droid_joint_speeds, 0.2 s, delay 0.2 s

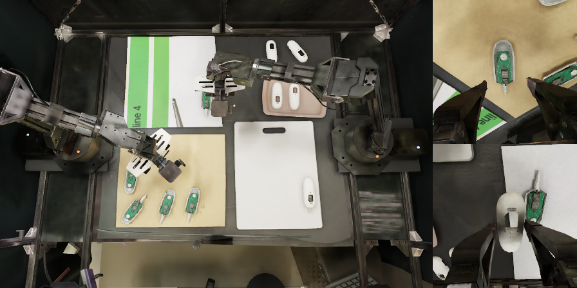R joints -19 33 -17 1 75 -109, 159 6 71, -1 -1 -100, -1 100 -1, 36. L joints -13 -8 42 1 56 25, -51 211 66, 0 -1 -100, -78 63 0, 56. Camera -218 16 986, 22 0 -98, 0 -100 0

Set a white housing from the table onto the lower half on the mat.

[0.03, 0.18, -0.31, 0.00, 0.10, 0.03, 0.53, 0.00, 0.00, 0.00, 0.00, 0.00, 0.00, 0.15]
